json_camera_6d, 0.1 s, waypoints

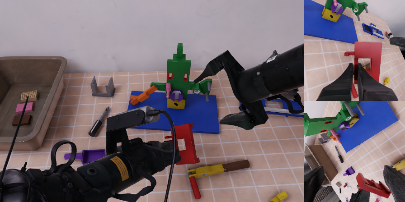R 125 -4 505, -53 27 80, 54 83 8, 90. L 30 93 501, 63 -13 77, 74 -22 -64, 5. Camera 543, -3 -68 -73
{"right": {"position": [0.125, -0.004, 0.505], "rotation": [0.650, -0.480, 0.590, 0.545, 0.835, 0.079], "gripper": 0.090}, "left": {"position": [0.030, 0.093, 0.501], "rotation": [-0.254, -0.967, 0.040, 0.735, -0.219, -0.642], "gripper": 0.005}}

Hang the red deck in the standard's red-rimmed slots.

{"right": {"position": [0.090, 0.012, 0.480], "rotation": [0.556, -0.187, 0.810, 0.373, 0.927, -0.042], "gripper": 0.090}, "left": {"position": [0.005, 0.046, 0.482], "rotation": [-0.490, -0.871, -0.039, 0.605, -0.308, -0.734], "gripper": 0.000}}
